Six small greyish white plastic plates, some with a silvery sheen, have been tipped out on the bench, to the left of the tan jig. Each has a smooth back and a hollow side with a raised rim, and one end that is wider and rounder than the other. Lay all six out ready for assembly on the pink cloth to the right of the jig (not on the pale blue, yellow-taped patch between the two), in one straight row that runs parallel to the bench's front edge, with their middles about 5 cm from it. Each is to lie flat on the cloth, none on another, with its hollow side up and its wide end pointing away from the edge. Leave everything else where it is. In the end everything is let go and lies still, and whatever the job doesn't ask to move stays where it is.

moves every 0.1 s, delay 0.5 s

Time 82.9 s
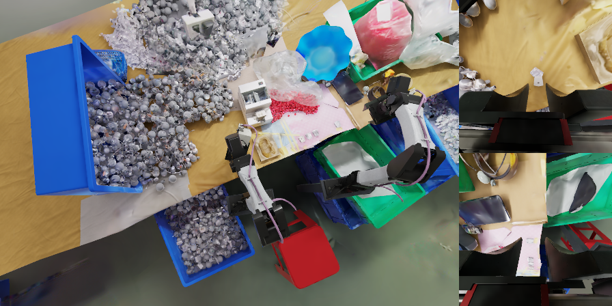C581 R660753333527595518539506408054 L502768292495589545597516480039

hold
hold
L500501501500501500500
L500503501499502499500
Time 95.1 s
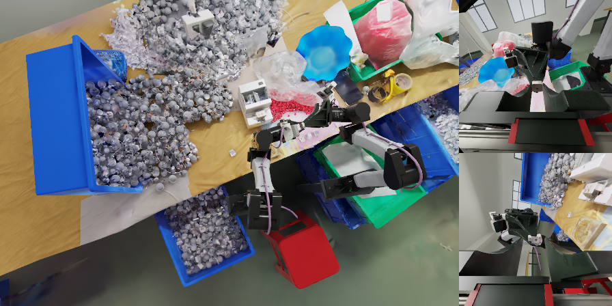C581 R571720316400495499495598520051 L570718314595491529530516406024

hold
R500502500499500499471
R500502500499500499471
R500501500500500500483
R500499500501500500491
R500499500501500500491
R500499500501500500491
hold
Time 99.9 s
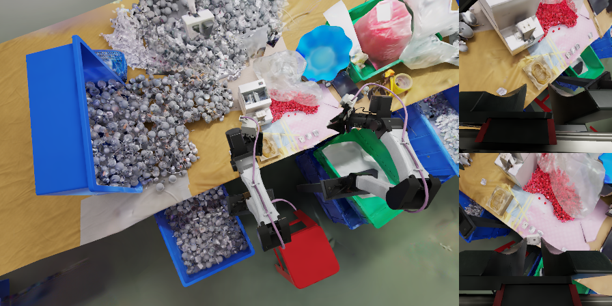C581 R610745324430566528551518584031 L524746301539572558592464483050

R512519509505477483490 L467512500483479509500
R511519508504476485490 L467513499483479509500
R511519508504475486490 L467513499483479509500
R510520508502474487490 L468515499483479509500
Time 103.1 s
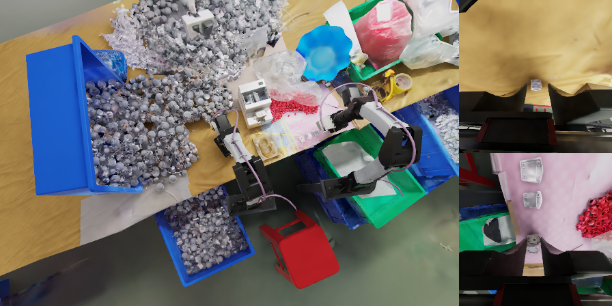C581 R623777328472595486460502592031 L500778297496600506584500555050

hold
hold
R500500500500500500520 L500495501502500501500
R500500500500500500520 L500491501
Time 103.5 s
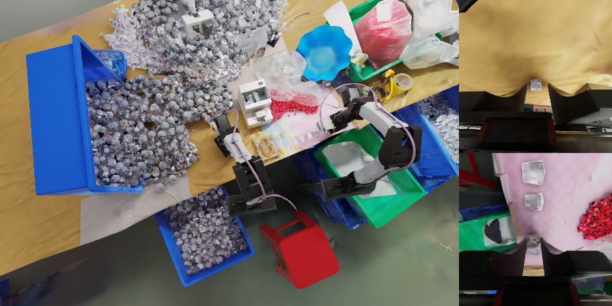C581 R623777328471595485460502592031 L500778297496600506584500555050

R500500500500500500515 L500484501504500502500
L499478502506500503500
R500496500501500500500 L498479504507497503500
R500491500502500500500 L498485503505495503500
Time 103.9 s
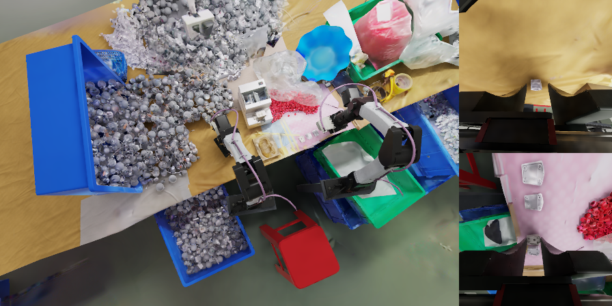C581 R623777328471595485460502592035 L500778297496600506584500555050

R500485501504500500500 L499491501503488502500
R500479502506500500500 L498493500503483503500
R500472501506500500500 L498493500503478503500
R501470499504500500500 L498493498503476503500
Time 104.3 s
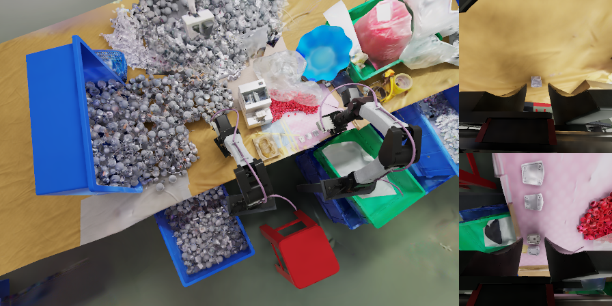C581 R623777328471595485460502592050 L500774297495599509583499555050

R502466498503500500500 L499495497502476503500
R503464501505500500500 L499496496502478503500
R503462505507500500500 L499497497502481503500
R503468507507500500500 L500497497502486502500
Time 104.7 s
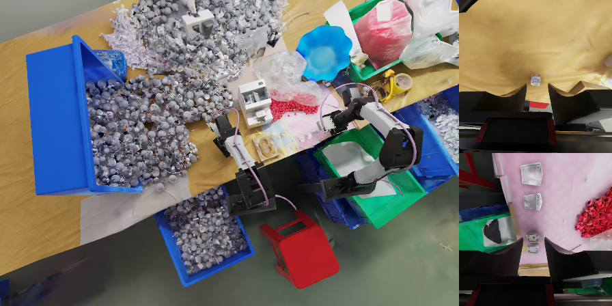C581 R622773328471595488461500592050 L500773297492599509575500566050

R503473506506500500500 L500497497502486502500
R504476504505500500500 L500496496501487502500
R504476504505500500500 L499496496501487502500
R504477506506499500500 L499496497502488503500
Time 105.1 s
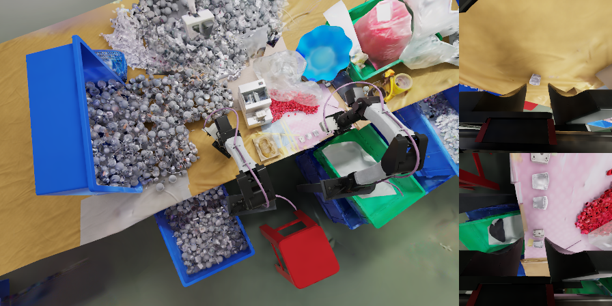C581 R623766324471595485461502592050 L500772297488599508559501581050

R503480507506499500500 L499496498502491503500
R503483507506499500500 L499497496502486503500
R503485507506499500500 L499497496501481503500
R503485507505499500500 L500497496502477503500
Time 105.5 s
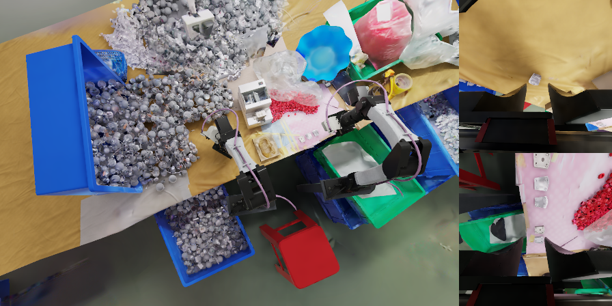C581 R623762323471595485461502592050 L500772296487599506548501588050

R503486506505499500500 L499497496502475503500
R503486507505499500500 L499497496502474504500
R503489506505499500500 L499497496502473504500
R503493504503500500500 L500497497502472504500
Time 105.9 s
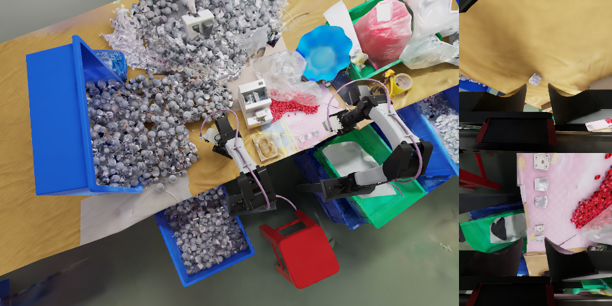C581 R623760323471595486461502592050 L500772296484599505537501593050

R502498501 L500497497502472504500
L500497497503473504500
L500497497503473504500
L501497497502473504500
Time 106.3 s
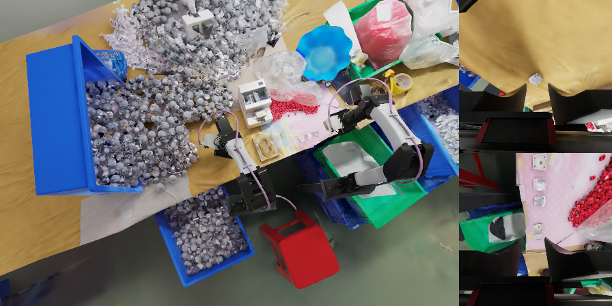C581 R623757325470595489460498591050 L500772295481598500509502600050

L501497498502473504500
L501497499503474505500
L502498500503474505500
L503499499502478504500
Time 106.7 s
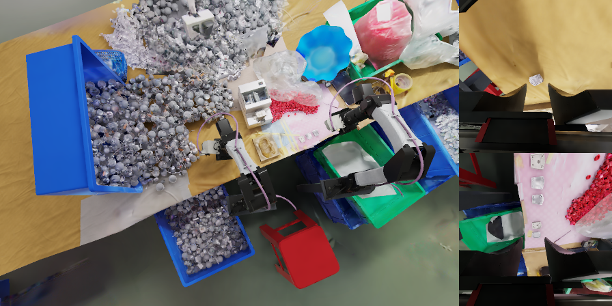C581 R623757325470595490460497591050 L500772294480598495481501598050

L503499498502482504500
L502499498501489503500
L503499498501494502500
L503499498
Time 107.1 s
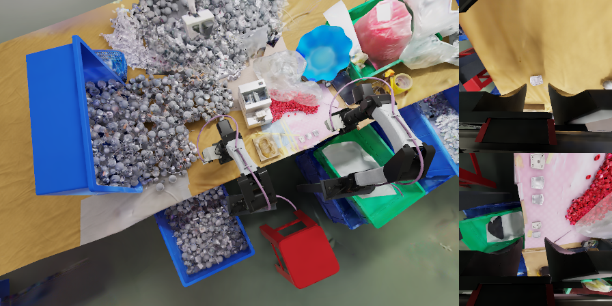C581 R623757325470595490460497592050 L500772294479597490458500591050

L503499498
L503499497
L504499497
L503499498
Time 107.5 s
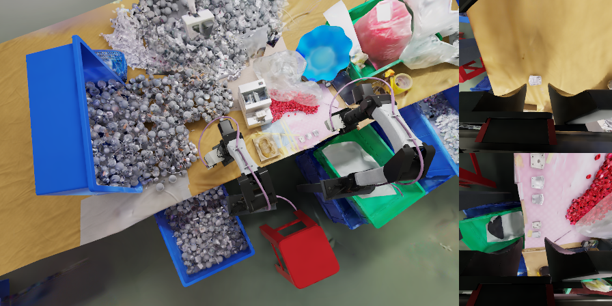C581 R623757325471595490460497592050 L500773294479597488443498582050

L501498500
hold
hold
hold
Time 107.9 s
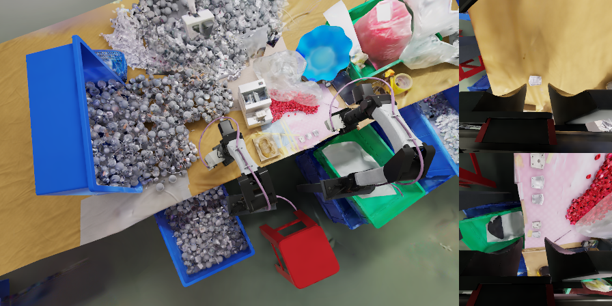C581 R623757325471595490460497591050 L501773294479597488443498582050

hold
L501501499499501500500
L501503499
L501506499498501499500
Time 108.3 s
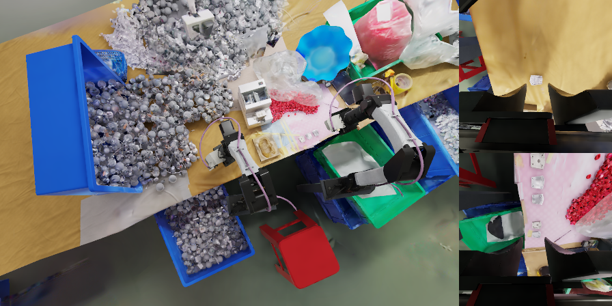C581 R623757325471595490460497592050 L501772294478597488444497582050

L501509499497501499500
L501511500496501499500
L501511500496501499500
L500511500497500499500
L499511501497500499500
L499510501
L499508501
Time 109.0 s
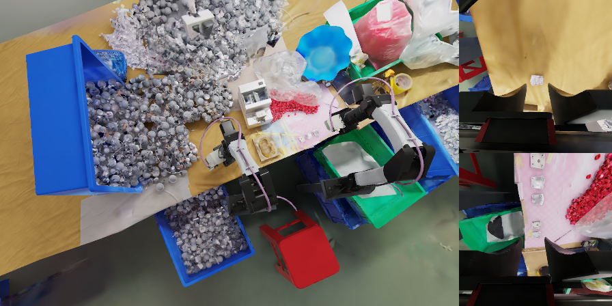C581 R623757325471595490460497592050 L501773293478597487444499583050

L499505503
L498505503
L498505503
L499504502
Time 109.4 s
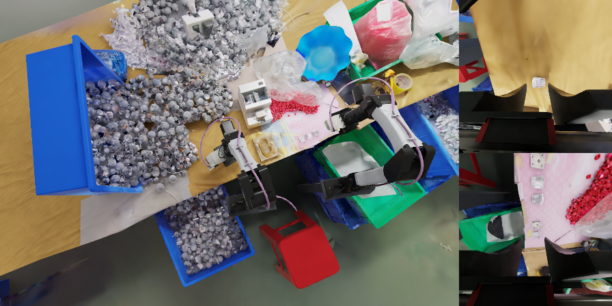C581 R623757325471595490460497592050 L502776292479596483444503583050

L499503502
L499501502
L499500502
L499499502
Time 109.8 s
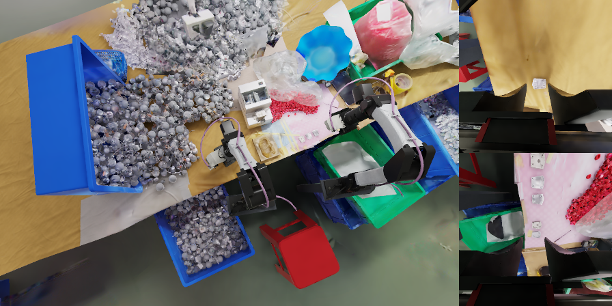C581 R623757325471595490460497592050 L502777292479596483444503583050

L499499502
L499499502
L499499502
L499499502
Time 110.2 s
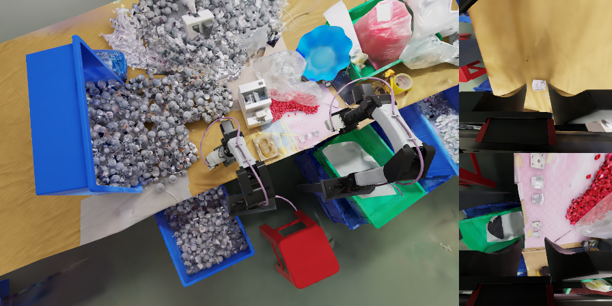C581 R623757325471595490460497592050 L502777292480596482444504583050

L499499502
L499499502
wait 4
R509496502 L500500500500500500471
R518493503 L500500500500500500471
R527488507501507500500 L500500500500500500484
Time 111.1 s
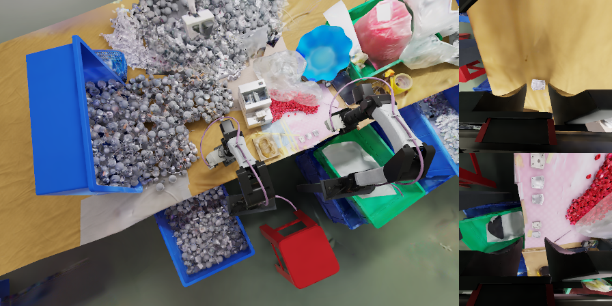C581 R623757325471595490460497592050 L502777293479596482444503583050

R531484514503513500500 L500500500500500500491
R532481517504519500500 L500500500500500500491
R532481515503522499500 L500500500500500500491
R531482514502524500500 L500495500501500500490
R531481514501526500500 L500491500502500501490
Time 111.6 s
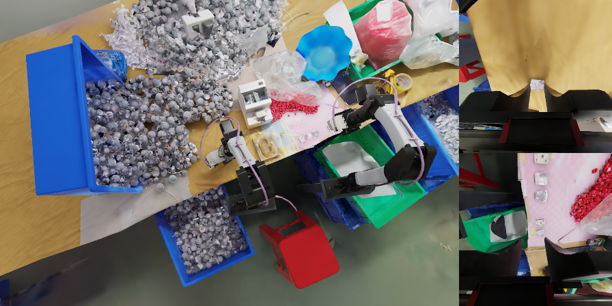C581 R629756323470595488464500593050 L502777293479596482444503583031

R531481514501527500500 L500485501505500501490
R531482513501528500500 L500479501506500502490
R531485512500528501500 L504474501505502501490
R531486512499528501500 L509474501503504500490
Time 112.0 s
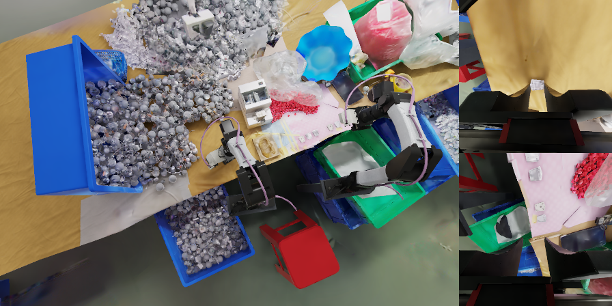C581 R642752327469595498488498599050 L502777293479596483444503583031

R532487513499528501500 L515476505502511499490
R532488513498528501500 L522479508502517498490
R533488512498528502500 L527482509501522497490
R534488512498528501500 L530485509500525496490
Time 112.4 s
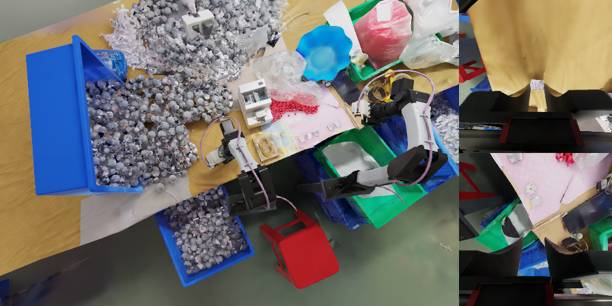C581 R653746329471595509517495598050 L502772293478597486444499583031

R534489512499529501500 L533486509500527495490
R534489511498529501500 L534487508500527495490
R535489511498528501500 L535489507500527494490
R536489511498528501500 L535490507500527494490
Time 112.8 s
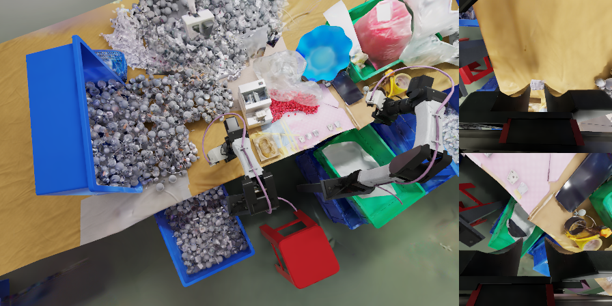C581 R663742332474595516541495591050 L506767295477597489456499590031

R533491510499520501500 L535492506499528495490
R531491510499513501500 L535493506498528495490
R520495509499507501500 L535495505497528495490
R512499508500503501500 L535496504497528495490
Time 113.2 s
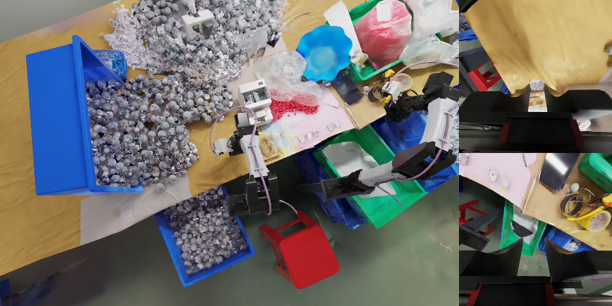C581 R676737334480595524568495574050 L516763299477597496486500599031

R505502506 L535496504497528495490
R504501506 L535496504497528496490
R503502507 L535497504497528496490
R503502507 L535497504497528496490
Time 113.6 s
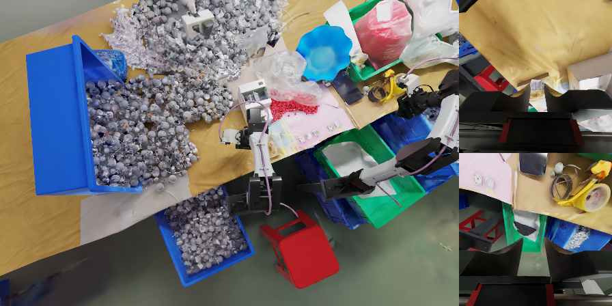C581 R684734335483595526577496564050 L526761303480598503514500599031

R502502505 L535497504498528496490
R501501503 L535498504498528496490
R500499502 L535498503498528497490
L535498503497528497490
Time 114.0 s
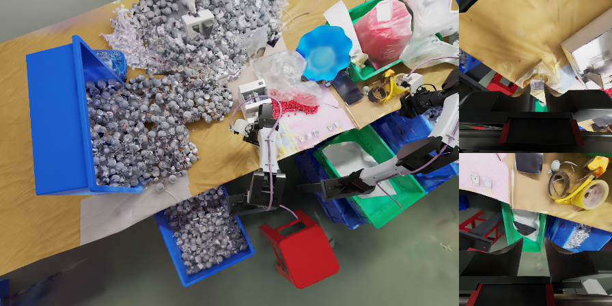C581 R685734335483595526577496563050 L534760306483598506539501592031

L535498504498528497490
L535498504498528497490
L535498503498529497490
L535499503498529497490
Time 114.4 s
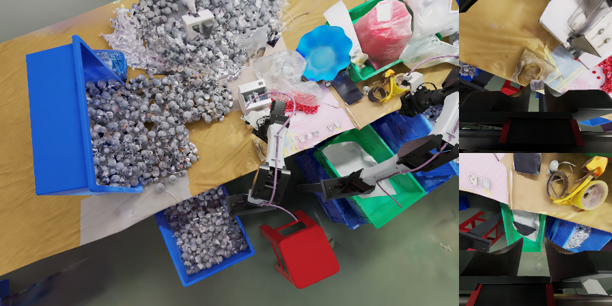C581 R686735337483595525578497563050 L544760308486599510563501578031

L535499502498529497490
L535500502498529498490
L536499503498529498490
L535500502498529498490
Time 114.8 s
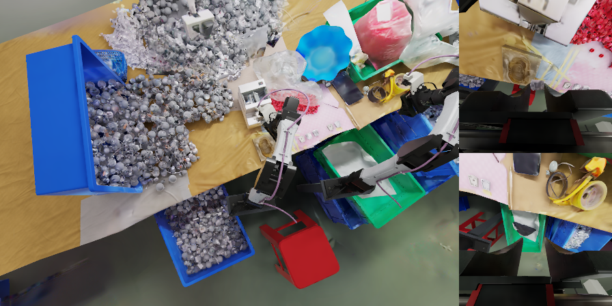C581 R686734337483595526578497563050 L554759312490599513582501557031

L535500502498529498490
L534501501498529498490
L534501500498529498490
L534501500498529498490
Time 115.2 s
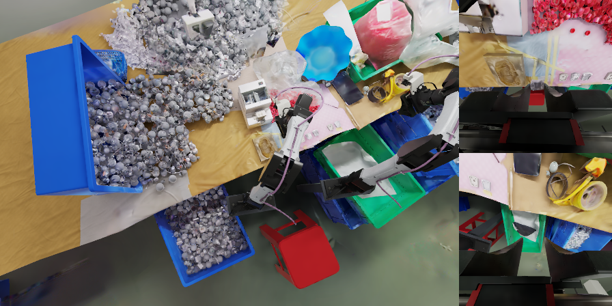C581 R686734337483595526578497563050 L566759316496599516596499528031

L534501500499530498490
L534502500499530498490
L534502499499530498490
L534503499498530498490
